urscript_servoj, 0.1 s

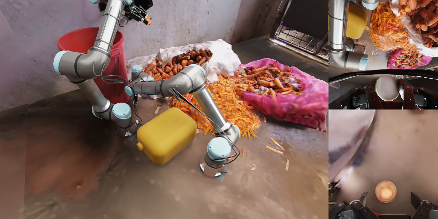R joints -13 -136 -70 -58 97 -47, 270 424 39, -10 14 -99, -82 -57 0, 87. L joints 99 -103 67 -55 -148 89, 334 281 668, 15 -84 -53, 98 17 0, 48. Camera -554 -269 980, 63 32 -71, 45 -89 0
servoj([-0.2208, -2.3658, -1.2237, -1.0101, 1.6974, -0.8216]) # right
rq_move(1) # right
servoj([1.7316, -1.7993, 1.1752, -0.9678, -2.5848, 1.5488]) # left
rq_move(115) # left

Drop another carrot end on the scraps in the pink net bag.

servoj([-0.2208, -2.3752, -1.2158, -1.0054, 1.6972, -0.8211]) # right
rq_move(0) # right
rq_move(231) # left
